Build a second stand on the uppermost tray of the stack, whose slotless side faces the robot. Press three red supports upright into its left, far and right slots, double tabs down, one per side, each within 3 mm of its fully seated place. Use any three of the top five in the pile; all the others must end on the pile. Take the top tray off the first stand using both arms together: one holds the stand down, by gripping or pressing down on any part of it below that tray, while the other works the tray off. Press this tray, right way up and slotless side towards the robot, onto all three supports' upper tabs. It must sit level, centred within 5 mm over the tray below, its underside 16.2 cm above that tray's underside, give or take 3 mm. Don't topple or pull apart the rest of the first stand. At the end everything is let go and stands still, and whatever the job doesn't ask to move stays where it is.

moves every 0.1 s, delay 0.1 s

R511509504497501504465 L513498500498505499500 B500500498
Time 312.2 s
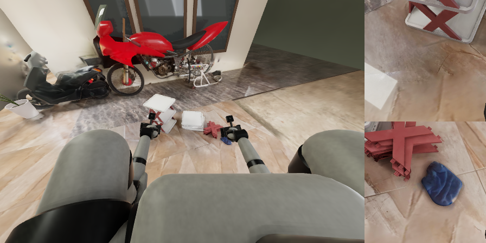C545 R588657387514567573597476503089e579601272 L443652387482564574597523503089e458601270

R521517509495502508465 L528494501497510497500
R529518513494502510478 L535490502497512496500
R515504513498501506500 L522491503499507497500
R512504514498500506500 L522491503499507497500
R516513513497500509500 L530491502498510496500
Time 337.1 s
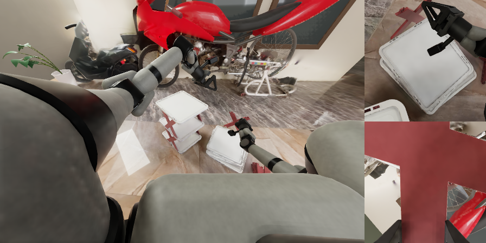C545 R611639388537520591431441541029e595590268 L540573382570571504533472410089e463541309

R498502501
hold
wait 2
R500503500
R500506498
R499508497
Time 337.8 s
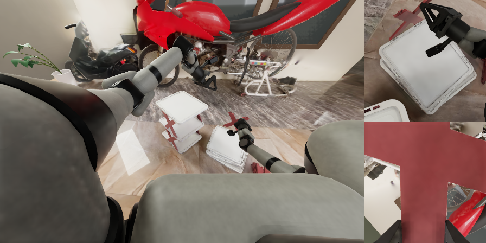C545 R610640388536519591430441540029e594590269 L540573382570571504533472410089e463541309

R499506498
R500504499
R501503499
R501502499
R501502499
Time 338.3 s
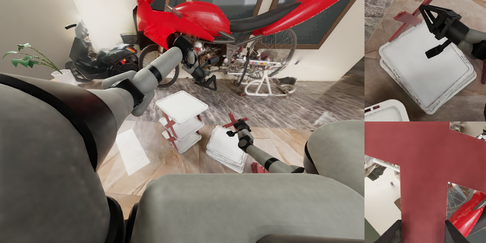C545 R610641388536520591430441540029e593591269 L540573382570571504533472410089e463541309

R501502499
R501502499
R500502499
R500502499
hold
R501502498
R501503497
R501505498
R501509498
R501510499
R500507500
R500506498
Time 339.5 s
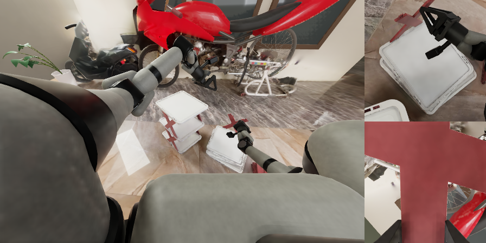C545 R610644388536519591430440540029e592592270 L540573382570571504533472410089e463541309

R500508496
R500509495
R500511495
R500513493
R500515492
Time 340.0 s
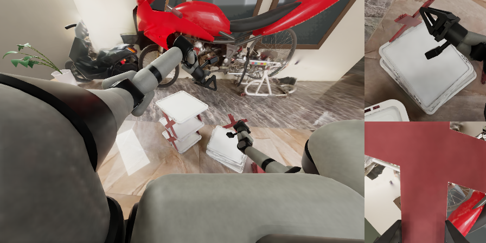C545 R610644387536517592430440539029e591592270 L540573382570571504533472410089e463541309

R500513493
R501512494
R501510495
R500510495
R500510495
R501510495
R501510495
R501510495
R500507497498500501526
R500504498498500501526
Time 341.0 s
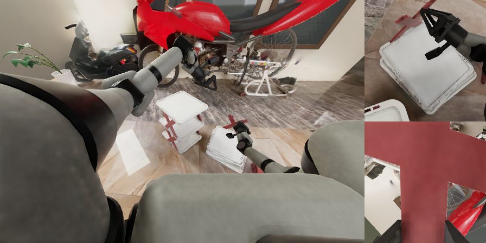C545 R610645387536517592430440539031e590592270 L540573382570571504533472410089e463541309

R500501500498500501522
R502496503499501500505
R497491495
R492488486
R495479478500499503500
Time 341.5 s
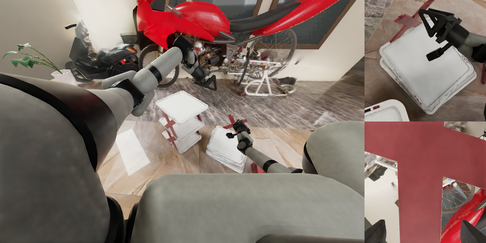C545 R607641386535518592430440539053e595591266 L540573382570571504533472410089e463541309

R498477473497499506500
R500481472497498511500
R500489473497498516500
R500495471495498518500
R498496470494497518500
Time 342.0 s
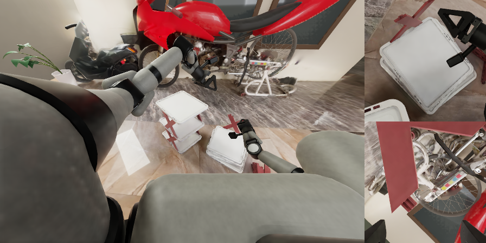C545 R606632372528530591446426541053e610581253 L540573382570571504533472410089e463541309

R498494471494497517500
R498496471492498516500
R497498471490500516500
R497498471490501516500
R499497470489502514500
